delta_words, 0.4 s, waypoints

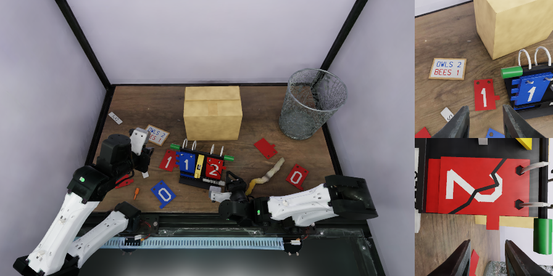R 72 833 328, -27 32 91, 5 -94 34, 29. L -213 685 372, 29 63 72, 92 1 -38, 27. Camera 959, -1 86 52, 100 1 0

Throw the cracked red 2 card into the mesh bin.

R left 4 away 16 tipaway 1 cw 1 tipleft 1 close 1 L right 0 tipaway 0 open 1
